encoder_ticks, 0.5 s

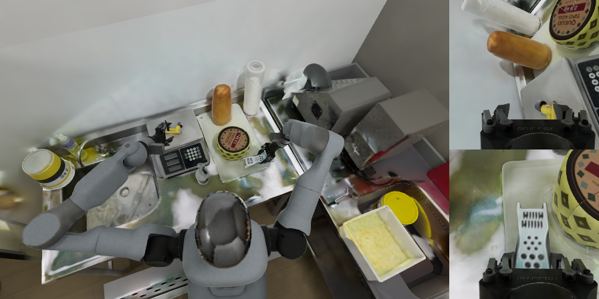R joints -125 -69 34 81 79 28 -46, 487 -221 309, -8 47 -88, 98 18 1, 54. L joints 79 18 -47 -121 -32 21 27, 542 232 571, 75 -34 -57, -61 0 -79, 69. Camera -110 -6 1523, 49 -1 -87, -5 -100 -1
625,1268,2438,2966,2943,2370,1520,54,2944,2258,1513,666,1681,2286,2353,69

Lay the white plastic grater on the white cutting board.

552,1249,2509,2922,2913,2394,1494,12,2944,2258,1513,666,1681,2286,2353,70
